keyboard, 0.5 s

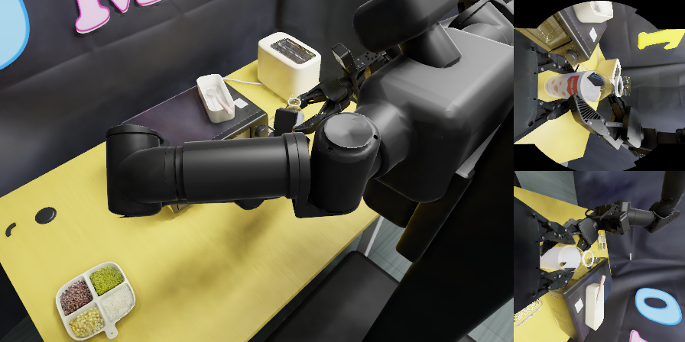R 84 685 749, -83 42 -37, -40 0 92, 59. L 91 747 757, 25 41 87, 96 1 -28, 58. Camera 927, 0 76 65, 100 0 0

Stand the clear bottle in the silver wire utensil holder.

R> x6 L> a1 s1 z34
